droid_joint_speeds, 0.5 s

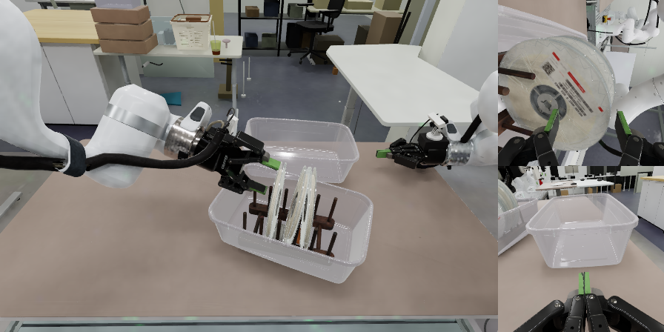R joints 0 40 -31 -104 82 70 -143, 584 -414 67, 12 98 -14, 99 -12 0, 0. L joints -43 0 12 -135 -88 113 45, 349 -54 170, -26 -92 -29, -8 -28 96, 70. Camera -83 6 544, 78 -3 -62, -2 -100 2

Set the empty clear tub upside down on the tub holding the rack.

[0.00, 0.00, 0.00, 0.00, 0.00, 0.00, 0.00, 1.00, 0.04, -0.05, 0.01, -0.01, 0.06, -0.03, -0.04, 0.20]
